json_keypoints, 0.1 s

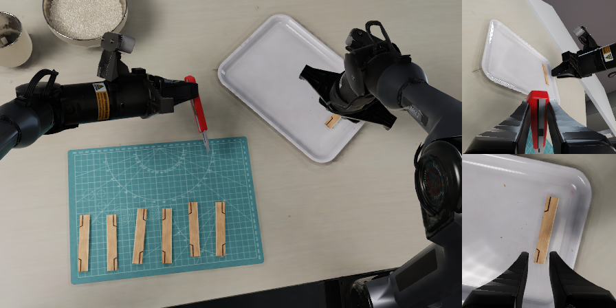R 324 -329 54, 16 -17 -97, -67 -74 1, 21. L 360 -69 109, 14 -95 -29, -58 -31 75, 16. Camera -2 -1 850, 31 -15 -94, -16 -98 10
{"right": {"points": [304.7, -309.6, 170.4, 337.8, -314.3, 53.3, 310.2, -344.6, 53.9]}, "left": {"points": [342.8, 44.4, 143.6, 349.5, -75.1, 123.1, 370.5, -63.6, 95.6]}}

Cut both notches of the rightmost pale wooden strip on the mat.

{"right": {"points": [283.9, -295.1, 173.7, 311.4, -278.1, 55.0, 293.0, -329.1, 55.8]}, "left": {"points": [342.8, 44.4, 143.6, 354.2, -72.5, 116.9, 365.7, -66.2, 101.8]}}
